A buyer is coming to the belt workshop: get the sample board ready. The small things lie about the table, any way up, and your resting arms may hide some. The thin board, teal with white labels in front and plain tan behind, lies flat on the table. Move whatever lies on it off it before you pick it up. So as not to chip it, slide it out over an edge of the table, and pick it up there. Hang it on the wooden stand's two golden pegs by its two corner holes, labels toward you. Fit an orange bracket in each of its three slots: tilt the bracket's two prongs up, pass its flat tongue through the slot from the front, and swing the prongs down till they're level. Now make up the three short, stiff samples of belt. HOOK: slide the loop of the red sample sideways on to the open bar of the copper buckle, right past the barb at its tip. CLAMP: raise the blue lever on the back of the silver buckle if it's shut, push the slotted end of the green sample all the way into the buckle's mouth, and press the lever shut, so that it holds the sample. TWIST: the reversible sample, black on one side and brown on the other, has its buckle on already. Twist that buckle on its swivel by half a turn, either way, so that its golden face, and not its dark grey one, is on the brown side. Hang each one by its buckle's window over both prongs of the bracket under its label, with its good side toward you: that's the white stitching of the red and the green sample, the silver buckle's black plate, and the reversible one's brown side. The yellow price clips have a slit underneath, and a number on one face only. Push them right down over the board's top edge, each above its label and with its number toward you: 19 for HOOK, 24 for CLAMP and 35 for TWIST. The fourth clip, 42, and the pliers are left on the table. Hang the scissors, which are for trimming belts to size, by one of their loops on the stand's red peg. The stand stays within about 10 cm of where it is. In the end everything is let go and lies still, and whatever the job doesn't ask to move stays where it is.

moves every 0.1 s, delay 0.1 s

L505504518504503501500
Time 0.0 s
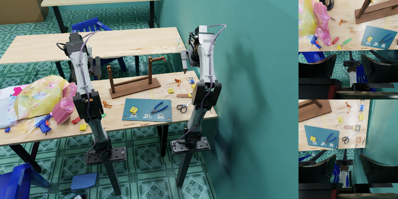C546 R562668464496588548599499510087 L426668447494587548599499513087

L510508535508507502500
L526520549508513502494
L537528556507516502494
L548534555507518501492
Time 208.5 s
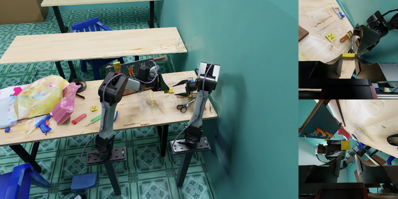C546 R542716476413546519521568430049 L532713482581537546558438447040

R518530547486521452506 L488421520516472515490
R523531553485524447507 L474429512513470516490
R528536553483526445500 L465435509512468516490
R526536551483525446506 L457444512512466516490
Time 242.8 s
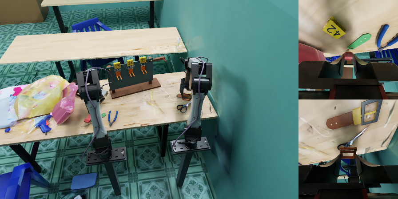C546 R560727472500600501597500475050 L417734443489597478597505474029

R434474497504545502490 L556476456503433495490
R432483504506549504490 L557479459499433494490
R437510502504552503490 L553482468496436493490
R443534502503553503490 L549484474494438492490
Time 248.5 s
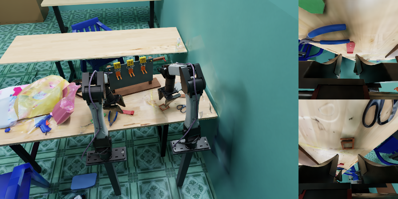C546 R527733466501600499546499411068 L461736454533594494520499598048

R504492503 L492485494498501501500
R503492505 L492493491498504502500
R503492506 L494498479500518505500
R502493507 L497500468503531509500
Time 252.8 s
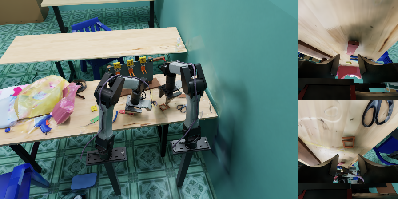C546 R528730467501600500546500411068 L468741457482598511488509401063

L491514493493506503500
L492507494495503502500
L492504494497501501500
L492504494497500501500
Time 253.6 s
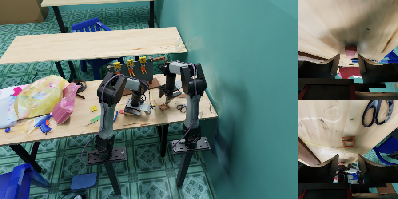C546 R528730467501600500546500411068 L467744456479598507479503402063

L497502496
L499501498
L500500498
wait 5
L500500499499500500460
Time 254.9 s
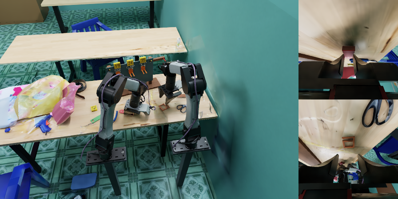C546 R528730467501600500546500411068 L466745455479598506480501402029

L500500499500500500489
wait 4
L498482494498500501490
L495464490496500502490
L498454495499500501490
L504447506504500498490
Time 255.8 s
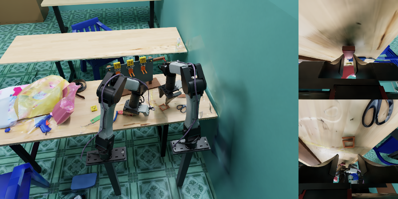C546 R528730467501600500546500411068 L464743452476597500480496402029

L508459506504500495490
L509475501501501494490
L510486485496500486490
L512488474492498479490
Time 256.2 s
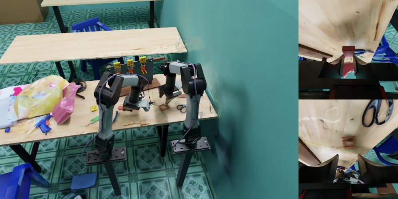C546 R528730467501600500546500411068 L466734453479598501480496402029

L511478467494496470490
L510469464496495465490
R500500501500497501500 L513464464499496462490
R500500501501493501500 L518462465501498460490
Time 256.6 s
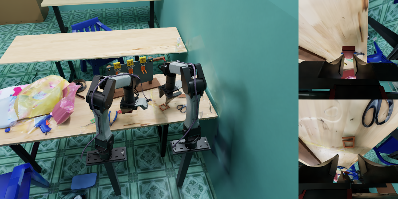C546 R528730467501600500546500411068 L466730444504600495485496401029

R497502494501480500500 L524462472502499460490
R494504487500468500500 L527461479503500460490
R493506485502453500500 L530455497506500459490
R492508483505443500500 L532449509507500459490
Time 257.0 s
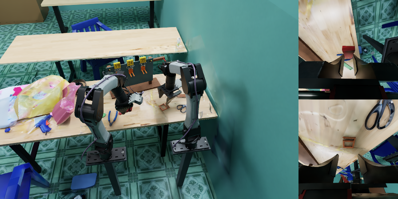C546 R527730467500600502561501420068 L469719436539592500490504401029

R494509482505437499500 L533448524507500459490
R498507481504434498500 L534444538507500459490
R500501486505433498500 L531442554509501459490
R501500489506432497500 L528442563509501459490
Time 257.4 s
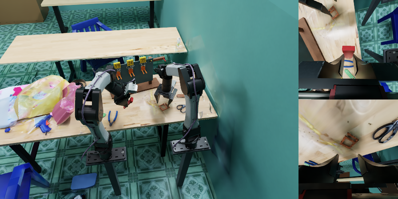C546 R525733463499600505594502466068 L474708443568573506498510401029

R502499492506432497500 L517442570512500461490
R502498494507431497500 L507442573514499463490
R502498498507431497500 L497457561513498472490
R501498500507431497500 L493472546510498480490
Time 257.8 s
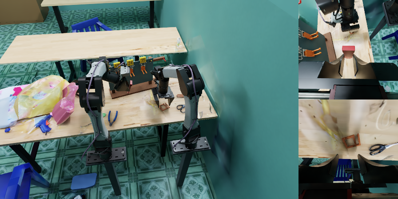C546 R526735460498600507595500530068 L474697466586548514507517402029

R500498503507431497507 L498480525507500487490
R500498505508431497507 L503481515507501491490
R498497508508431496508 L506481508507502493490
R495496510508431496500 L505482506506501494490
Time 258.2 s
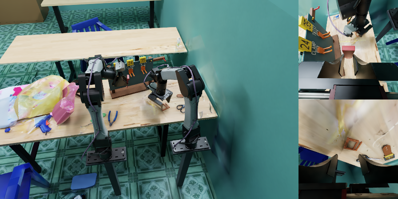C546 R526736462496600509558495581076 L472695473590540518511519402029

R491494511507434496505 L505483506506501494490
R490493510506438496500 L505483506505501494490
R491493507505451497500 L504485506505501495490
R493493505505462498500 L502489505504501497490
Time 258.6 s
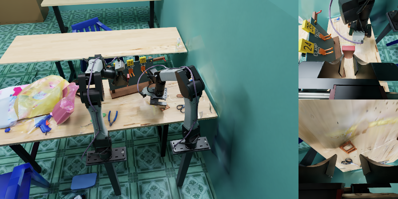C546 R525736465495599511502490599081 L472693474591537518511520403029

R494494501504475500500 L501495502
R495494499503485501500
R495495496502491501500
R495495495502494502500 L499502501
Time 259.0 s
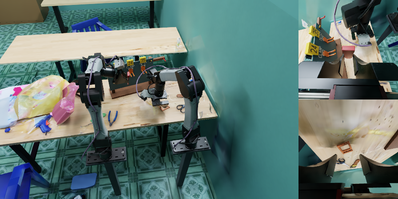C546 R525735467495599511479488597081 L473691475592534518511523403029

R496495495502495502500 L499502501
R496495495502496502500
R496496496501497502500
R497498497
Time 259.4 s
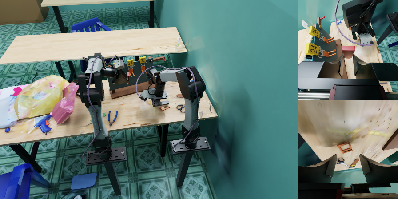C546 R524734467494599512476486596081 L473691475592534518511523403029

R498501498
R499502498
R498501499
hold
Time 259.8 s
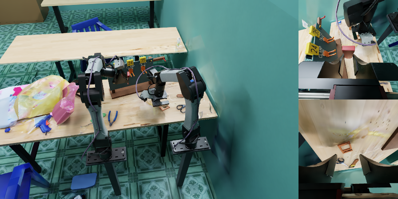C546 R524734466493599513475486596081 L473691475592534518511523403029

hold
hold
hold
hold
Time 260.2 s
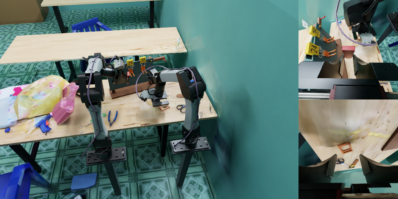C546 R524734466492599512475486596081 L473691475592534518511523403029

R503510499497493497500
R506521499494485494500
R507532497490480492500
R509541494487479490500
R508535494488483492500
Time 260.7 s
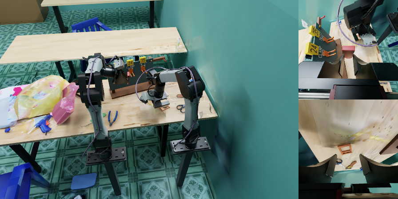C546 R524738466495600508462490592081 L473691475592534518511523403029

R507523496492487494500
R505512498496492497500
R505510498496496497500
R506510497496498497500
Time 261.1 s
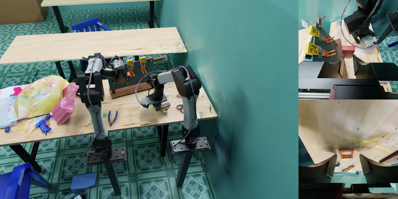C546 R524742466498600503450496587081 L473691475592534518511523403029

R506510497496499497500
R506510497496500497500
R505509497496500498500
R504505497498501498500
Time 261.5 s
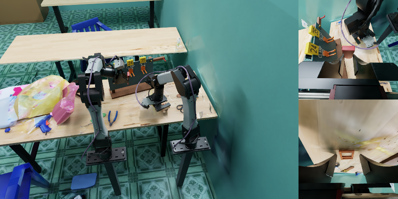C546 R524744465499600501449498586081 L473691475592534518511523403029

R503501498
R503500499
R502500499
R502500499
R502500499
R502500499
R502500499
R502500499
R502500499
R502500499
R502500499
R502500499499500500460
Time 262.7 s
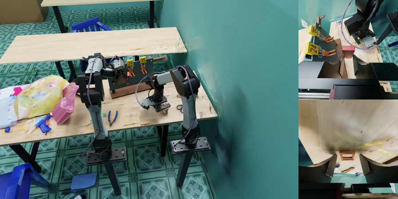C546 R525745465499600500449500586081 L473691475592534518511523403029

R502500499499500500460
R502500499499500500471
R501500499500500500488
R500500499500499500488
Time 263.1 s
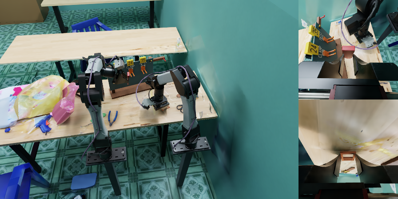C546 R525745465499600500449500586049 L473691475592534518511523403029

R500500499500499500488
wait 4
R503482495498500499490
R505465490496500498490
R503455495498500499490
R496446506503500502490
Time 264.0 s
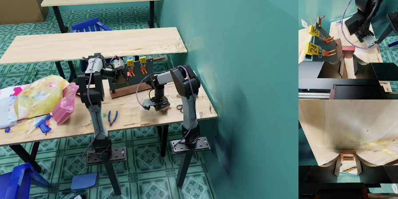C546 R527743462502600496449505586049 L473691475592534518511523403029

R491457507504500505490
R491472501501500506490
R486477495497502513490
R479473494495504521490
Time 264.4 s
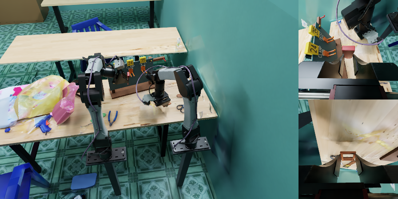C546 R526734462501600496449504586049 L473691475592534518511523403029

R468458496496507532490
R459445498498508541490
R452437498498510546490
R450435497497511548490
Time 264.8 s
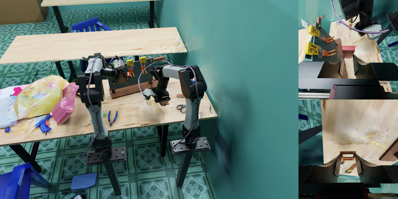C546 R521727460476597491456498590049 L473691475592534518511523403029

R448436498496511549490
R447437501497510550490
R447432505499509551490
R448429507500509552490
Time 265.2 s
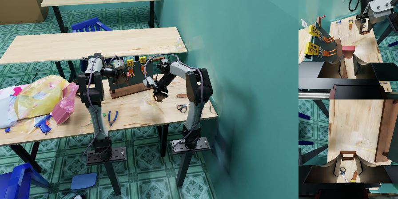C546 R511714458439579490471490595049 L473691475592534518511523403029

R450422510502508553490
R451415513504508553490
R452406506506505554490
R453399499509502554490
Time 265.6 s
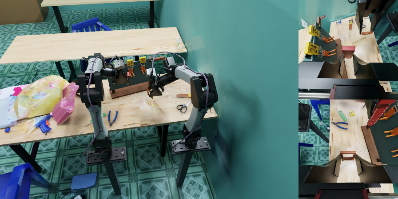C546 R500701458412547498491487599049 L473691475592534518511523403029

R459409490507502552490
R462418483504503552490
R464436475502499545490 L500501498
R465448469501495541490 L500501497498500500490
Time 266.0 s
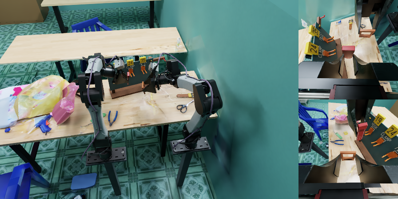C546 R493692459402519507505491599049 L473691475592534518511523403029

R472449471504494535490 L515508489494504501490
R478451476507495529490 L531514482490509502490
R485456482508496523490 L537520479488511502490
R490459490509497517490 L539523478486512502490
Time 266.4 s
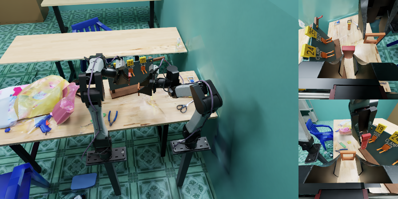C546 R487689453400500504504499600049 L477693473593535513507520402029

R495460498512499512490 L523517485490507502490
R495468499511499509490 L510509491493503501490
R496474499510500507490 L504503494496501501490
R496476500509500506490 L504501495497501501490
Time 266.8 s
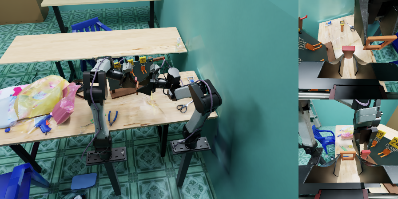C546 R486685451400492503503498600049 L484697470593537503499512401029

R496479500509500505490 L503501495497501501490
R497482501508500505490 L503501495
R498484501507500504490 L504501496
R499488502506500503490 L503501497
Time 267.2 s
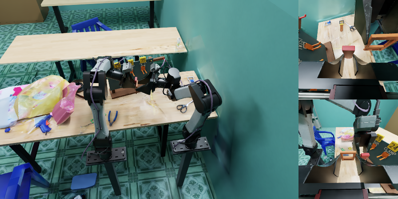C546 R485682451401489502503495600049 L484697469593537503499511401029

R499493502503500501490 L502501498
R500497502
hold
R500502500
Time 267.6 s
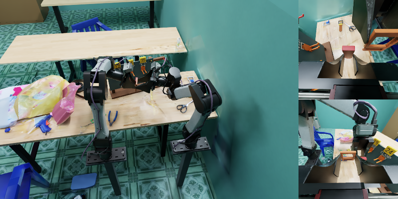C546 R485678451401486502503490599049 L485697469593538502498509400029

R500503500
R500503500
R500503500
R500503500
R500503500
R500503500
R500503500
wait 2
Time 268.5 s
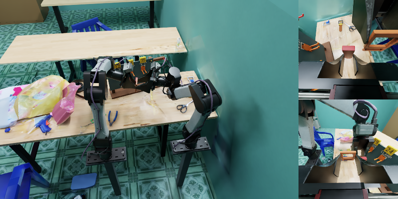C546 R485679451401487502503491600049 L485697469593538502498509400029

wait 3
L500501499
L500503498
L500502493
L500502488
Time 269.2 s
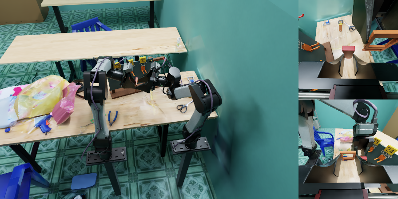C546 R485679451401487502503491600049 L485698468593538502498509400029

L500502488
L500499490502500500490
L500494494504500500490
L500491497505500500490
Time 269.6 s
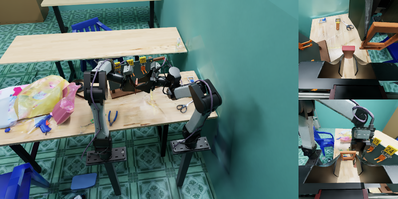C546 R485679451401487502503491600049 L485701465593538499498503400029

L500490498506500500490
L500490498506500500490
L500490498506500500490
L500490498506500500490
L500491499505500500490
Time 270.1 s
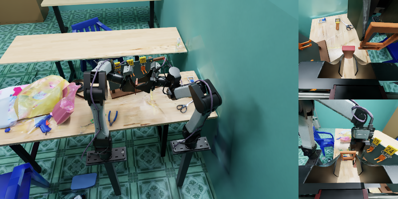C546 R485679451401487502503491600049 L485701465593538500498504400029

L500495500504500500490
hold
L500502501
hold
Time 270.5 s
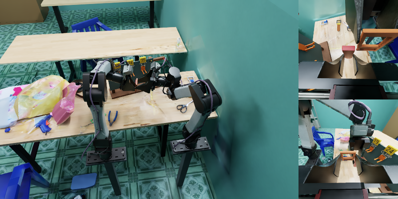C546 R485679451401487502503491600049 L485699465593538501498508400029

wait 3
L500500499
hold
L500500497
L500500495
L500499493
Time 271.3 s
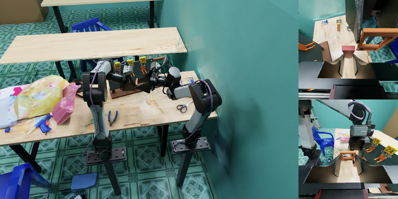C546 R485679451401487502503491600049 L485699464593538501498508400029

L500498493
L500497494
L500498496
L500499498
